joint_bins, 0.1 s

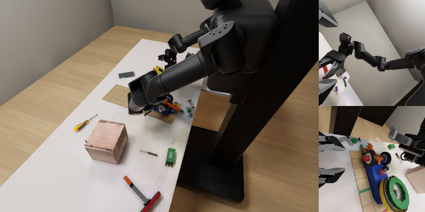R joints -10 -56 40 -102 -26 29 65, 260 -177 115, -28 74 -62, 86 -10 -50, 42. L joints -60 15 -129 -46 -17 -83 57, 271 -45 237, -12 -95 27, -84 -5 -54, 106. Camera 57 743 851, 21 -65 -73, -95 -31 0

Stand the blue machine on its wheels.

128 128 128 128 128 128 128 102 124 130 115 116 151 135 125 253
